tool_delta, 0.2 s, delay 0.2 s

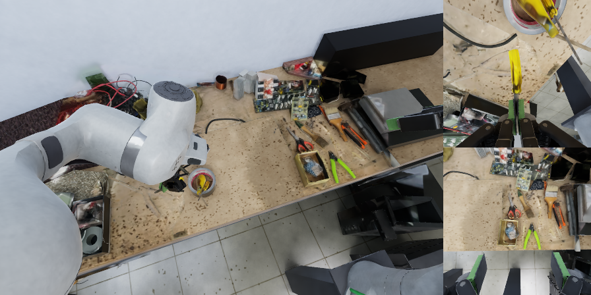R 397 383 265, -16 87 47, 95 0 32, 87. L -164 606 182, -24 95 -20, 72 4 -69, 6. Camera 775, 0 89 45, 100 0 0

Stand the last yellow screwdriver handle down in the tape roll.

R500500500500500500501 L558525498462470432494
